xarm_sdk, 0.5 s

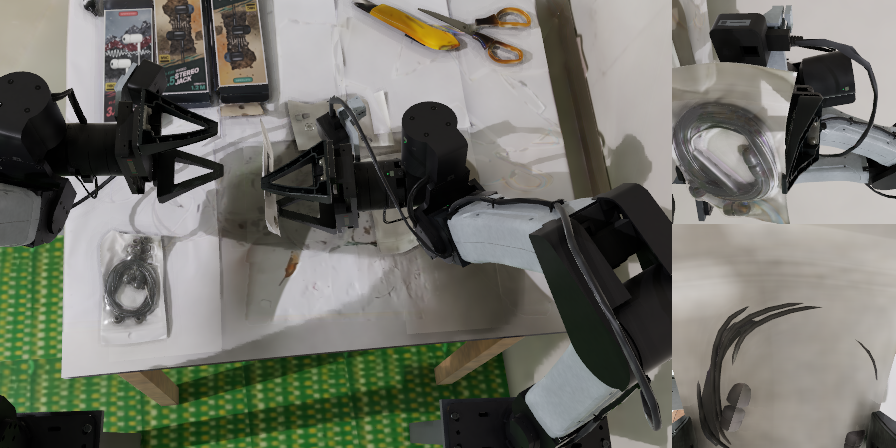R 266 -6 140, -5 99 -14, -5 -14 -99, 72. L 306 72 174, 1 -100 -3, 6 -3 100, 96. Camera 2 -5 849, 31 -9 -95, -3 -100 8
right.set_servo_cartesian([266.3, -6.2, 139.7, -97.8, 3.1, 2.2])
right.set_gripper_position(627)
left.set_servo_cartesian([306.0, 71.8, 174.1, 91.5, 3.5, 0.6])
left.set_gripper_position(832)

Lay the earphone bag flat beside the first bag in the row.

right.set_servo_cartesian([260.5, -4.1, 180.4, -90.4, 0.7, 0.3])
right.set_gripper_position(585)
left.set_servo_cartesian([299.7, 69.9, 179.0, 90.5, 1.4, 0.1])
left.set_gripper_position(837)
